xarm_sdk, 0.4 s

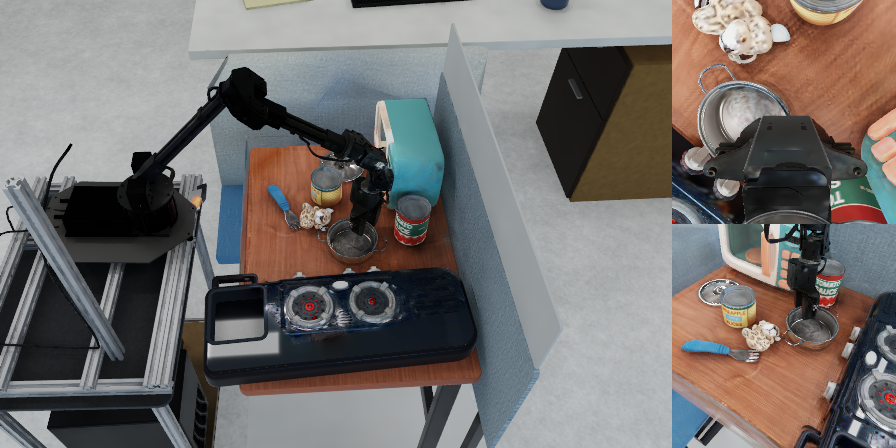R 400 12 32, -11 -11 -99, 66 73 -16, 30. Camera 323 -728 949, 2 63 -78, 100 -2 1
arm.set_servo_cartesian([400.4, 12.3, 32.2, -170.9, -0.6, 137.9])
arm.set_gripper_position(497)

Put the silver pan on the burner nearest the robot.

arm.set_servo_cartesian([399.7, 11.4, 30.8, -170.9, -0.5, 137.5])
arm.set_gripper_position(518)
